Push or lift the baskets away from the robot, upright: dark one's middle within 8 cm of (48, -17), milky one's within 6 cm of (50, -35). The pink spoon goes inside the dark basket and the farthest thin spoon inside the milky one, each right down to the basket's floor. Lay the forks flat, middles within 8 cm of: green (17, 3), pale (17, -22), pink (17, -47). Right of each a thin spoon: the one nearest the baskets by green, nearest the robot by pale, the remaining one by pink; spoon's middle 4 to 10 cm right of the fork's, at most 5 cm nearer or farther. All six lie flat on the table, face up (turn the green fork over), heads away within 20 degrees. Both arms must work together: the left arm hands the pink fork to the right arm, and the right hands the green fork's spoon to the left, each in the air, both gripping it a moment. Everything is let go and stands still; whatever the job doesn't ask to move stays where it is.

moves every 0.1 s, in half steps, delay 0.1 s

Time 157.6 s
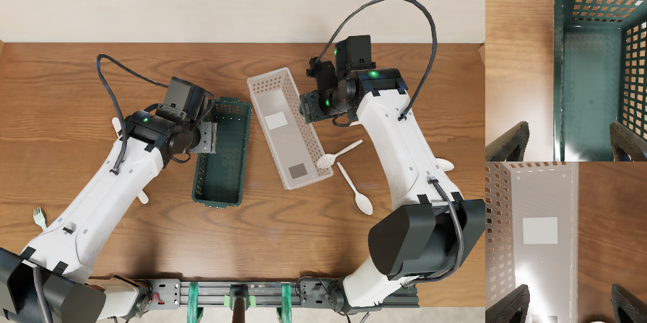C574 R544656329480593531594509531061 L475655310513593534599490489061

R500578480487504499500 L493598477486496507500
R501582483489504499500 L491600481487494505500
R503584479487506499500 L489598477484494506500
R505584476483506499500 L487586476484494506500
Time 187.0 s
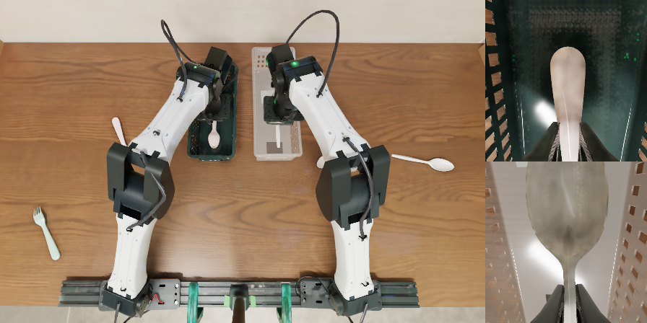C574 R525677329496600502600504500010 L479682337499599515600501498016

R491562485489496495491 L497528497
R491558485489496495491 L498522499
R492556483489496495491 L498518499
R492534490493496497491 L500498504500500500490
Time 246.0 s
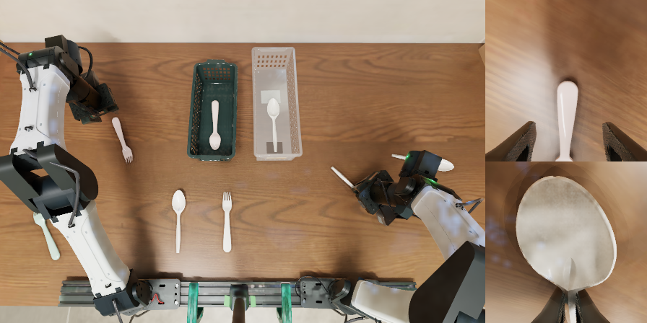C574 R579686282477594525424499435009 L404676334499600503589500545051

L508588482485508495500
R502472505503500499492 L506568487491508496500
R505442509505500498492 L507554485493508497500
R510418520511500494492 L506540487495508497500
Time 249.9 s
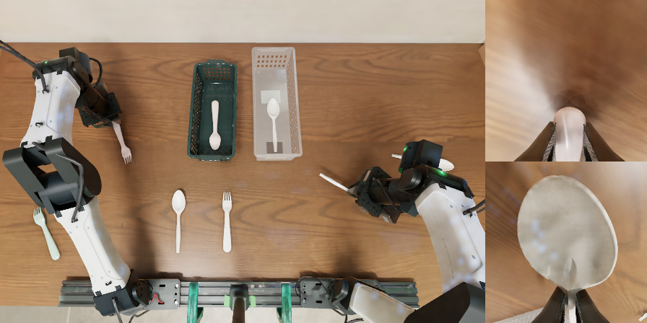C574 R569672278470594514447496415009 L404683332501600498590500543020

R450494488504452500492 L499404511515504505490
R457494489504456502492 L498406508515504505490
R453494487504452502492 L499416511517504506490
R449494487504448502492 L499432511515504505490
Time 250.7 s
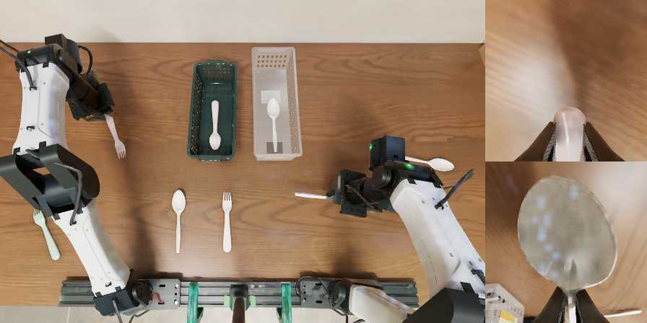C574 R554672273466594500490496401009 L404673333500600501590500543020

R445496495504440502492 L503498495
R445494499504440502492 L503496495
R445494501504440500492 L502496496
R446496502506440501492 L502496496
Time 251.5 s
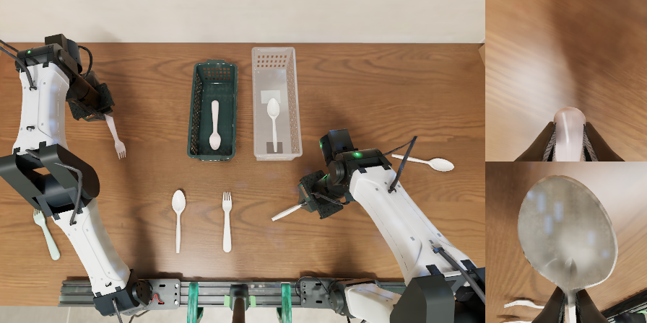C574 R537672269469593481545497411009 L404673333500600501590500543020

R450498494504440500492 L501496498
R448498494505440498492 L501496498
R448498494505440498492 L501496498
R449500492503440497492 L503496499
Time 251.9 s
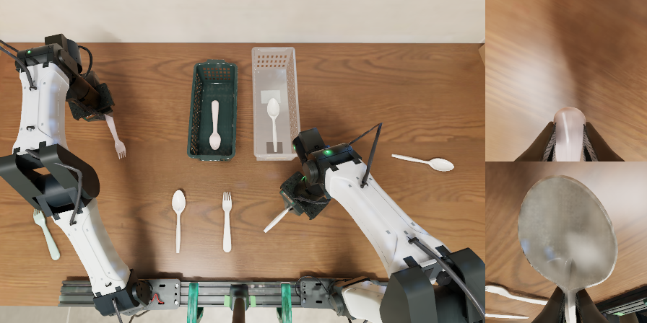C574 R528672266476593474568497427009 L404673333500600501590500543020

R449502492503442499492 L503496499
R449502492503442499492 L501496498
R449504492504440502492 L501496498
R446508493504440502492 L501496498
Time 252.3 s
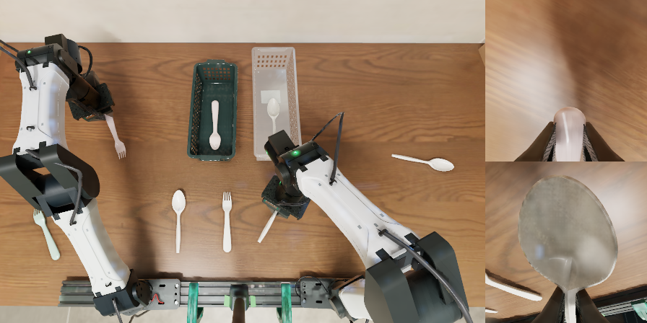C574 R520673264484593468586497448009 L404673333500600501590500543020

R449514492502440501492 L501496498
R451520493502440501492 L501496498
R456528495504440502492 L501496498
R460536497504438502492 L501496498
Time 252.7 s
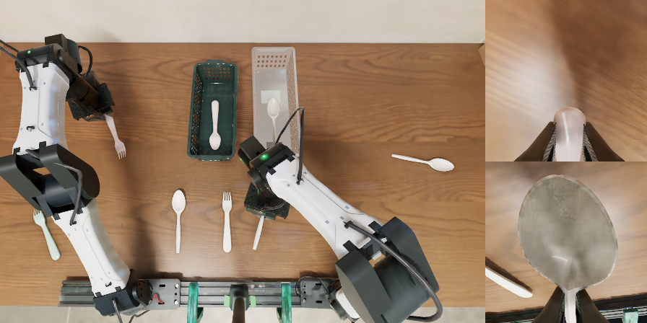C574 R512675262493593465596497474009 L404673333500600501590500543020

R472526503504454502492 L503496499
R481530507505466503492 L503496499
R484530510506476505492 L501496498
R487534505505480503492 L501496498
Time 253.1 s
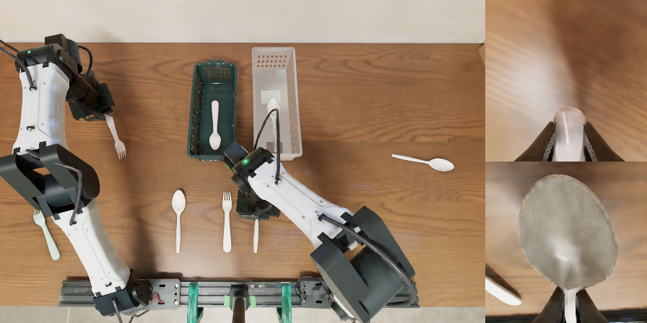C574 R509680261499593464600498493009 L404673333500600501590500543020

R493528497500484500492 L501496498
R500526491497488497492 L503496499
R502526490497490497492 L501496498
R503526488497490497492 L501496498
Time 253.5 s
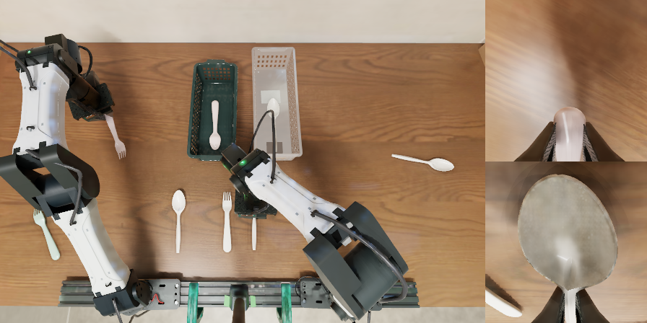C574 R508683262499594466600499496009 L404673333500600501590500543020

R502522490499490497492 L501496498
R502520490499490497492 L501496498
R501510489498492499492 L503496499
R501502489498492499492 L502496496
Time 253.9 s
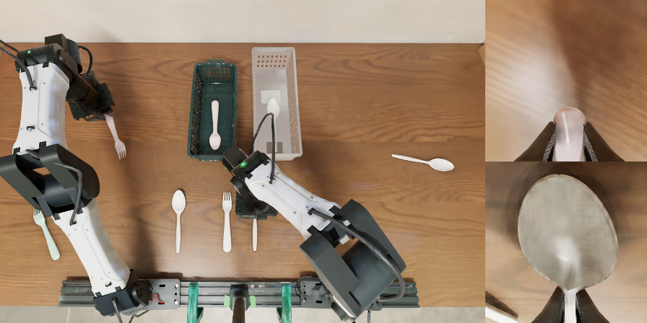C574 R508685261500594465600499496009 L404673333500600501590500543020

R500500491497494501492 L502496496
R498500495499494502492 L502496496
R498500495499492502492 L503496495
R498500495499492502492 L502496496
R498500495500492500492 L502496496
R498500495500494500492 L502496496
R498500495500494500492 L502496496
R498500495500494500492 L502496496
R498500495500494500492 L502496496
R498500495500494500492 L502496496
R498500495499494502492 L502496496
R497500497 L502496496
L501496498
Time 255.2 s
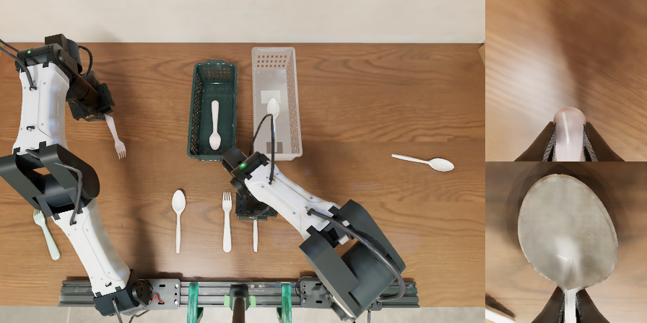C574 R508685261500594465600499497009 L404673333500600501590500543020

L502496496
R499500497500498500540 L511484494506500496490
R498500499500498500540 L522474490510498492490
R498500499500498500529 L540454485516494485490
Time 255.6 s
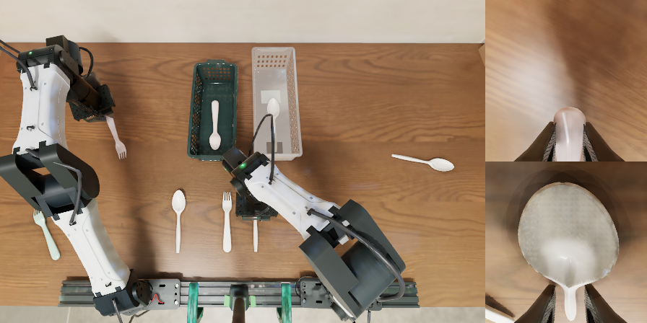C574 R508685261500594465600499498035 L405675332500600500590499543020

R498500499500498500505 L554428488523488480490
R497480501 L573412485530482472490
R497460503504498502500 L584410480533478467490
R490432511510502507500 L595414471532476460490
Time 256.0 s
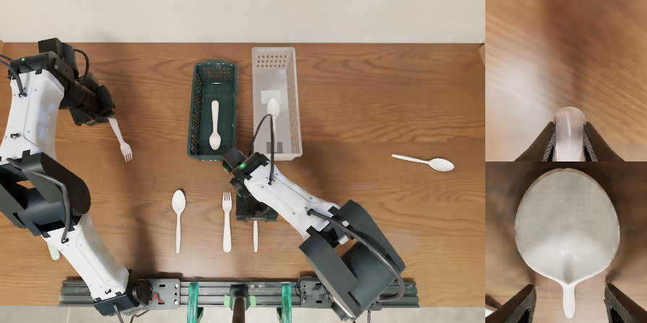C574 R509685259502593463600497499051 L410667330508599511587487547020

R482408525520506514500 L604418471531476457490
R485422522527514517500 L606428470528476458490
R496448514531522519500 L605434467526478457490
R507476503523524513500 L584450471519482465490
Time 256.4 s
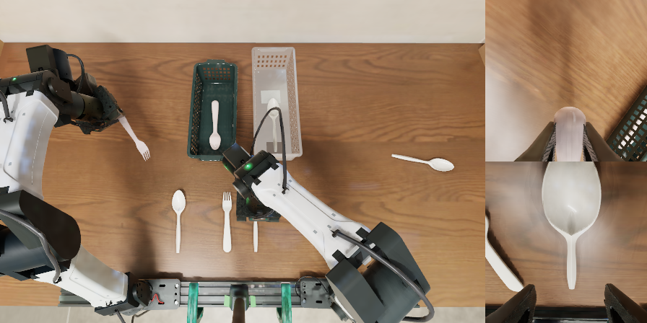C574 R508674261495596471600504497051 L423656326522593530577465553020

R513480501520526509500 L583458468519482465490
R508474510526530510500 L587462470520480465490
R507472514524528509500 L579468466514484469490
R506466516525530512500 L584468466515484467490
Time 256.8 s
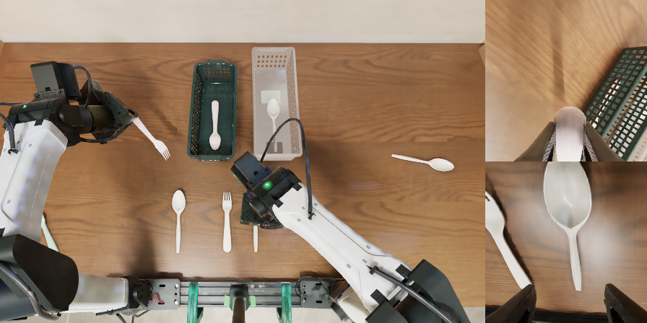C574 R509671260486598485599513488051 L434651322531584544566448554020

R506468516527530513500 L587474465519482465490
R508474512524528511500 L577482463512486468490
R507470514525528514500 L578484459511482466490
R507468514528530515500 L582484461518478466490
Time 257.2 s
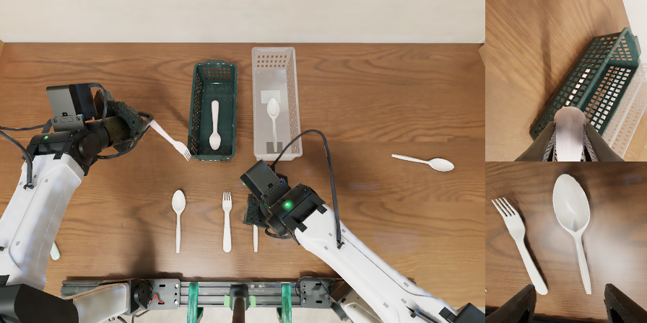C574 R509667262477597501595523480051 L445647319537574557554433552020

R507474510521526512500 L569490461511482472490
R507470514523528513500 L565490460509480471490
R507472519526532514500 L564490466514474469490
R509476515523528513500 L555496466510478474490
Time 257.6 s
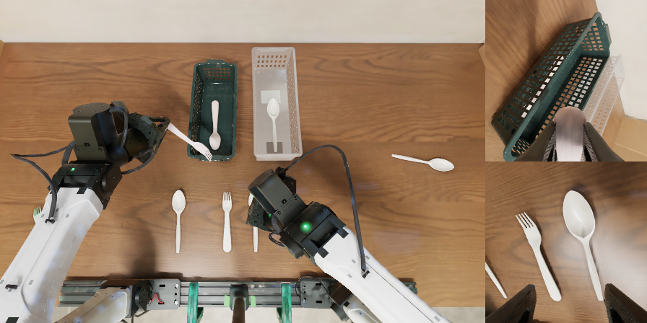C574 R510662264470594517590534473051 L457645315542560568540421546020

R512472517523528513500 L554496463509478471490
R513472519526530514500 L556494469512474470490
R511474518523528513500 L550498468510478474490
R513472519525530514500 L550498468511476472490
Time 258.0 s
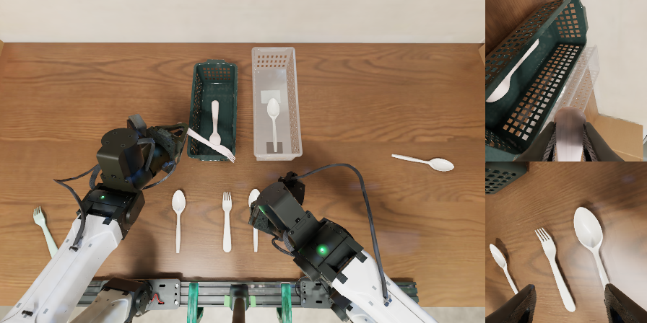C574 R511658265465588533584545469051 L469642311544547577525412539020

R514472522526532516500 L550496468514472469490
R514476517522528515500 L542498471510476474490
R515472520524530515500 L539506472507472475490
R516470523526532516500 L545510474512470475490
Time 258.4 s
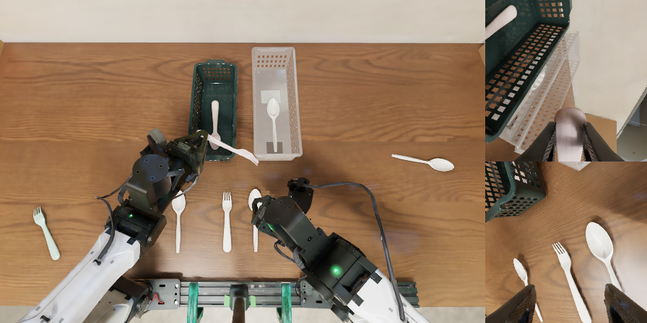C574 R511654267463580548576556467051 L480641306544533584510406532020

R517474521523530513500 L538518476507474479490
R519470522524532515500 L533536476504470482490
R518468524527534517500 L540528476509468480490
R519472522524530515500 L534524478508474484490
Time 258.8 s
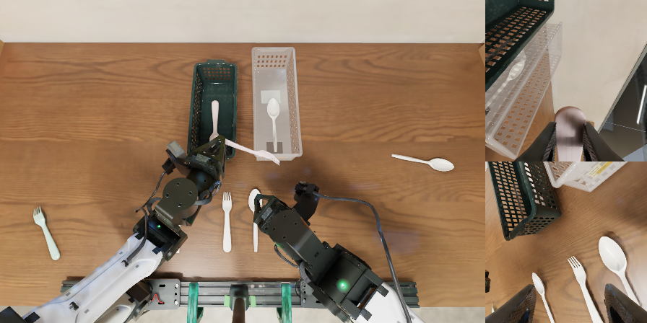C574 R512650270463569562568566467051 L492639303540519590495403523020

R522470523526532516500 L525520479507472485490
R524466524531536519500 L529500480514472480490
R526460525535538520500 L529496480513476482490
R530458525536542523500 L518494489509478486490
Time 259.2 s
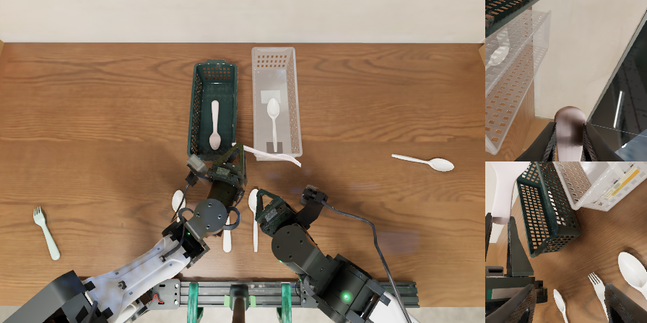C574 R513645272465555576557577471051 L501641299533508594483402515020

R534460527536544523500 L504486500507484490490
R535462525536544521500 L499484502506490492490
R537466526534544518500 L498488499503494495490
R537472524533544515500 L501490498503496495490
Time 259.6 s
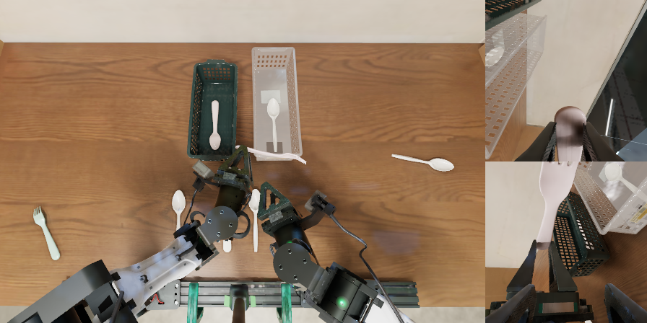C574 R514638276472533590541589480051 L502641298527505596479403510020

R534484522529542509500 L503480499503498495490
R532492517522538504500 L504472500505500494490
R530500512514528498500 L505472498505502494490
R525498507510522498500 L505474498505502494490
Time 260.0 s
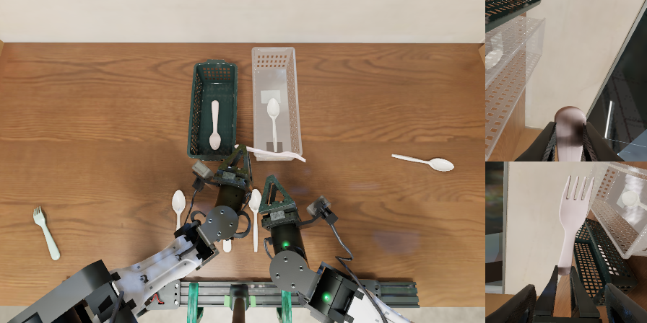C574 R516635279486516598530595489052 L502640299525504597479403510020

R519498507510516498500 L503476497505502494490
R513492506507512499500 L503476497505502494490
R510492502503508497500 L503476497505502494490
R507486503504504502500 L503476497505502494490
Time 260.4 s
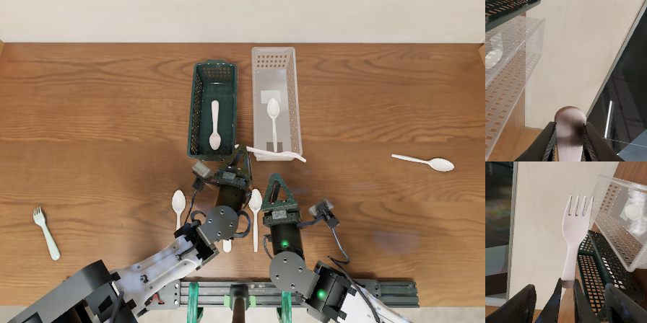C574 R518634280492512599528595491052 L502640299525504597479403510020

R504480502503502503500 L503476497505502494490
R503478503505502504500 L503478497505500494490
R503480503503502503500 L503482497
R500482504 L503490499
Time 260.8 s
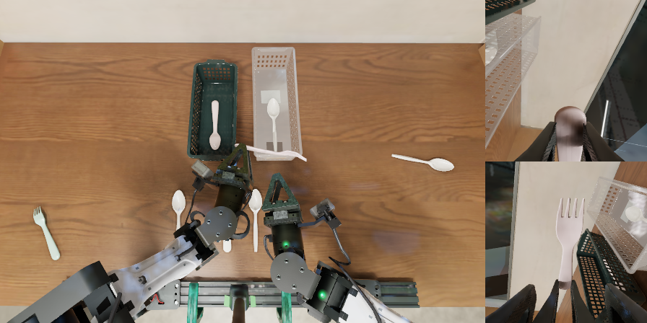C574 R519633280492511599528596491052 L502638299526502597477403508020

R500482504 L503494497
R500482504 L503492497
R500482504 L503492497
R500482504 L503494497
R501484503 L503494497
R501488503 L503494497
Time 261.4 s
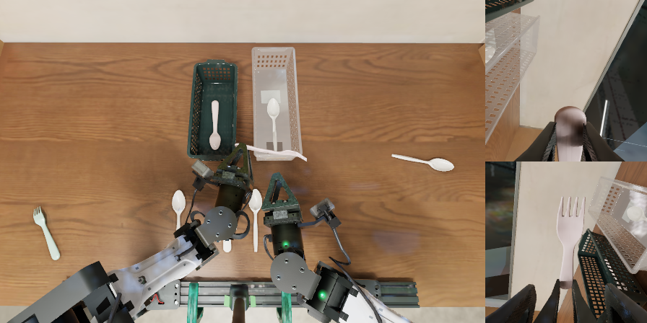C574 R518632280492511599528596492052 L502638299526502597477403508020

R502494501 L503494497
R502496501 L503494497
R502496501 L503494497
R502496501 L503494497
R502496501 L503496497
R502496501
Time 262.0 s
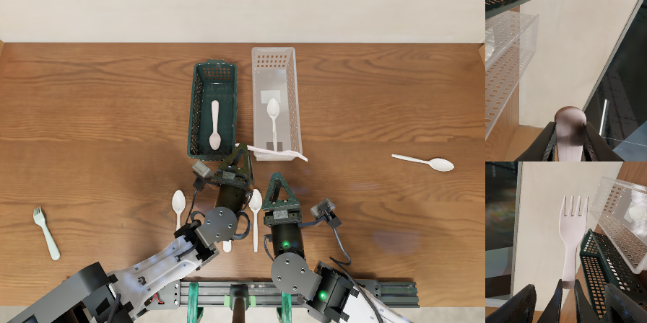C574 R518631280492510599527596492052 L502637298526501597476403508020

R502496501
hold
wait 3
R493498515502500501506
R487494527502500501506
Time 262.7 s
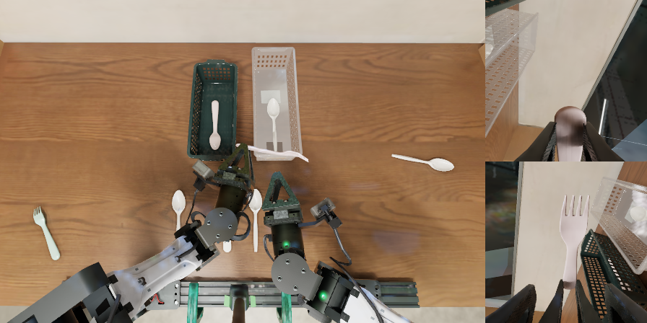C574 R518631280492510599527596493053 L502637298526501597476403508020

R485502546
R485510552
R486514540498494499500
R484514534498492499500
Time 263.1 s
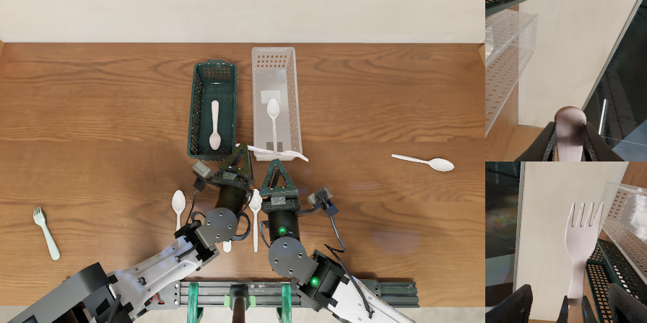C574 R518630287496509600526596493057 L502637298526501597476403508020

R485508533500492500500
R485510533500492500500
R487510529499492497500
R488508525498494499500
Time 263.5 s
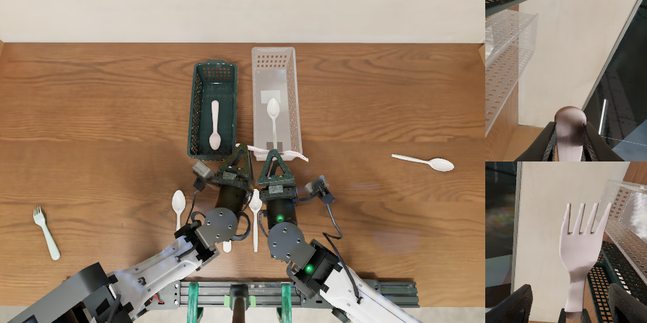C574 R517631292495509599526596493057 L502637298526501597476403508020

R489506519500494500500
R491504514
R492506512
R497508505
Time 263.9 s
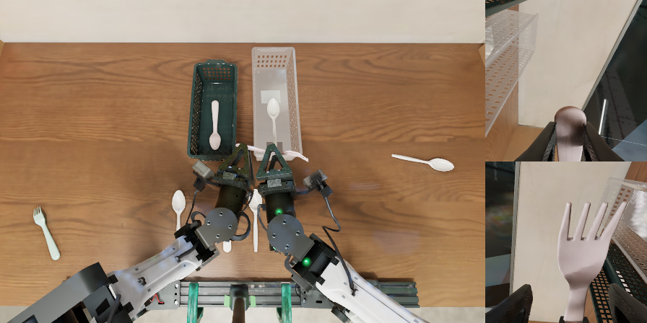C574 R516632295494509599526596493057 L502637298526501597476403508020

R500510500
R503512497498498499500
R504514495
R503514497
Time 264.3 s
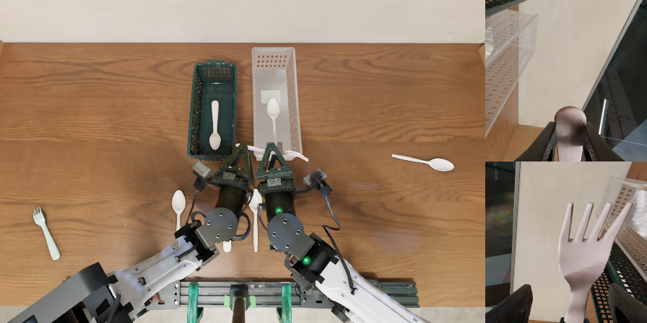C574 R516632295493509599526596493057 L502637298526501597476403508020

R503512497
R503512497
R503512497
R503512497
R503514497
R503512497
R503512497
R503512497
R503512497
R503512497
R503512497
R503512497498498499460
R503514497498498499460
R503512497498498499464
R501508498498498499482
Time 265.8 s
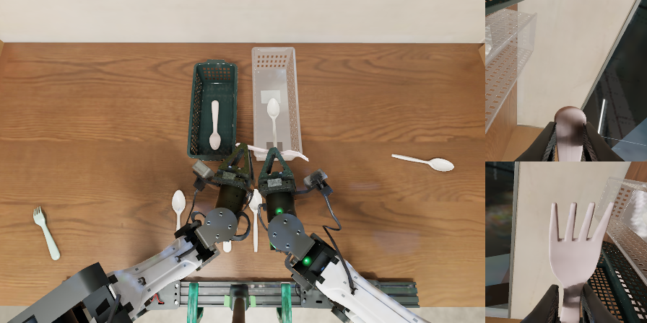C574 R516632295494509599526596493015 L502637298526500597475403507020

R501508498498498499488 L498504499
R501508498498498499488 L498504499
R501508498498498499488 L500504500
R501508498 L498504499
R501508498 L498504499
R501508498 L498504499
R503508499 L498504499
R501508498 L497504501
R501506498 L497504501
R501506498 L497504501
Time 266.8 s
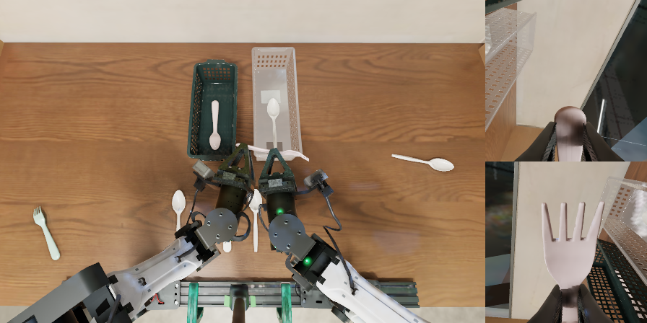C574 R517632295493509599526596493013 L502637298526500597475403507020

R501506498 L497504501
R501506498 L497504501
R501506498 L497504501
R500506500 L497504503
R500506500 L497502503
R500504500
R500504500
R500504500
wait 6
L500500500499500502536
L500500500499500502536
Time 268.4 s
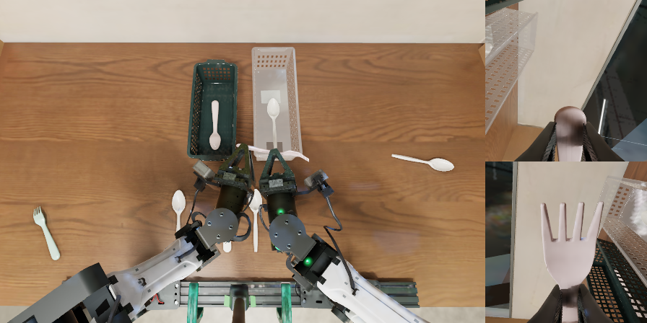C574 R517633294493510599525596493013 L503637298526501597476403508025

L500498500501500498525
R499494502 L500494500
R499494502 L500494500
R499494502 L500496500
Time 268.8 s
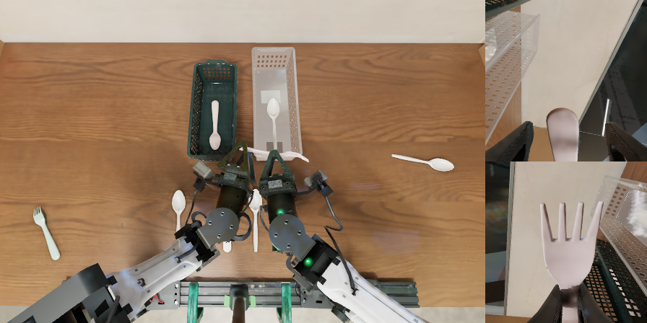C574 R517634294492511599528596492012 L503638298526502597478403508055

R499494502 L492496483
R499494502 L485496466
R499494502 L466502445496500500500
R499494502 L458512430490504507500
R499494502 L461512440490502507500
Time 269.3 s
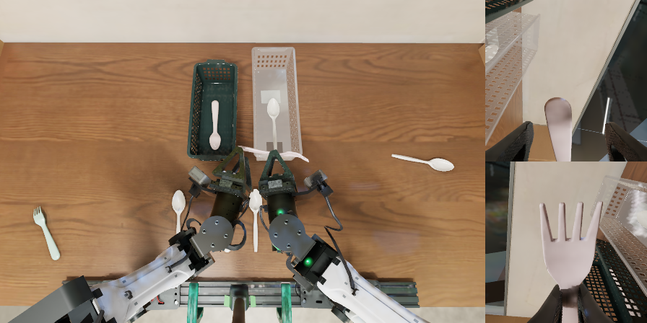C574 R517634294492511599528596492012 L500637293527504596480402510055

R499490497501498503490 L450516455488504508500
R497486492498496504490 L437528464483508512500
R497480488498492504490 L425528463482512511500
R495478491499494506490 L452516476486510502500
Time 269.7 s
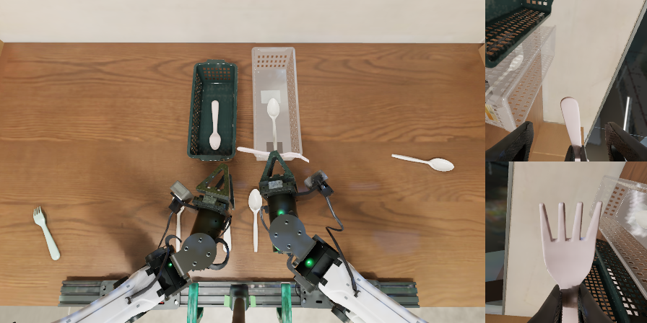C574 R517634294492512599529595491012 L490639284529514595491402517055

R495482487497490503490 L456520482485512504500
R497488483489488499490 L445532486482514511500
R498480479489486499490 L431532483481516513500
R494472489496488505490 L458522485488516508500
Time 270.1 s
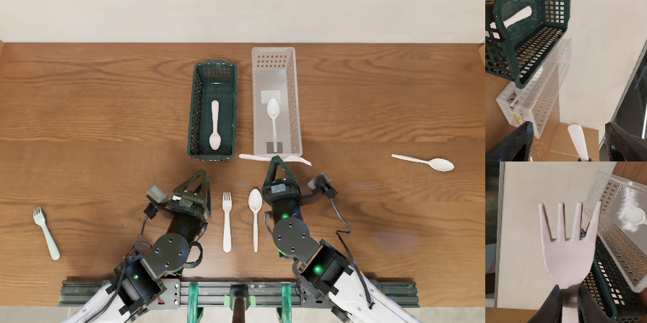C574 R518635291488518598533593486012 L478641282529525592499404527055

R499476488494486504490 L464520483487520509500
R505490485486484498490 L453524483483522514500
R509490480484480497490 L440520483481522518500
R507486481486478498490 L447494486487526514500
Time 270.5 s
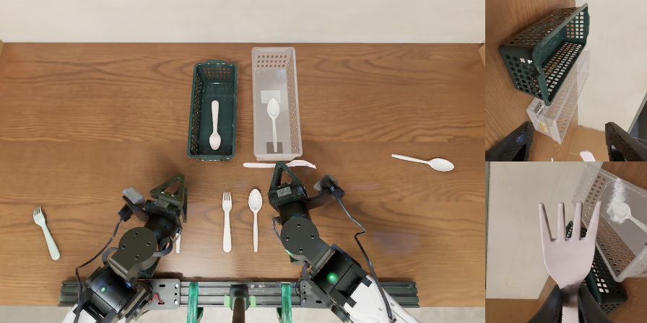C574 R521636288484528595538590480012 L465646280529537588508407537055

R504490482484476497490 L452476489491530514500
R502496481483474494490 L454466490495532515500
R493488486491478496490 L484468491502532510500
R497494483486474491490 L491482491500532509500
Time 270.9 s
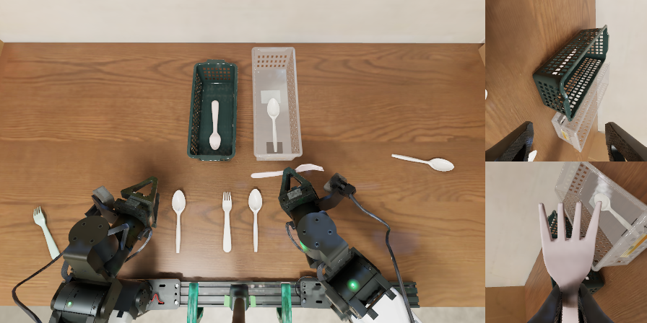C574 R524638285477540589543586473012 L450646278527549583518413546055

R508506477480470486490 L478506490490528511500
R516514474474464484490 L457518493485524513500
R511512472474460486490 L456516495486526516500
R500508476477458487490 L449506496491528516500
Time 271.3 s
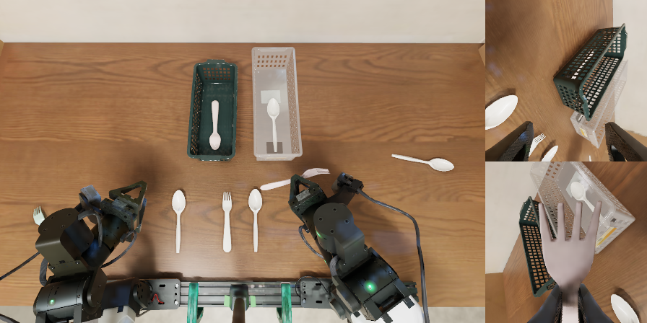C574 R530644281474556579553577463012 L443650275530560575527420554055

R494504480481460489490 L440496501493528519500
R495504482484464488490 L429490505495530520500
R493500486491470491490 L450486508502528519500
R497500488491472491490 L446492508504526520500
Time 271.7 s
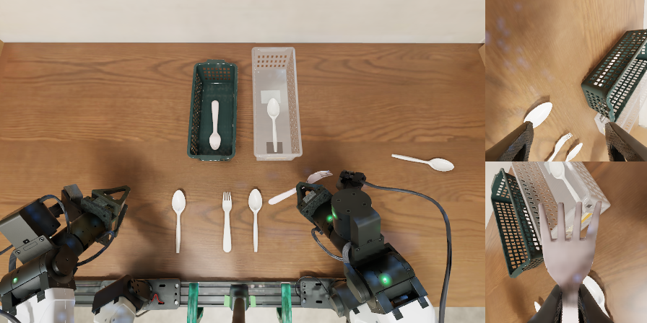C574 R533648278467568565563567461012 L431653273531571563536430561055

R503502488487474490490 L436500501499522522500
R508504488485474489490 L419504500494520523500
R503498493491476491490 L435506503495518520500
R503500493491474491490 L432508499494518523500
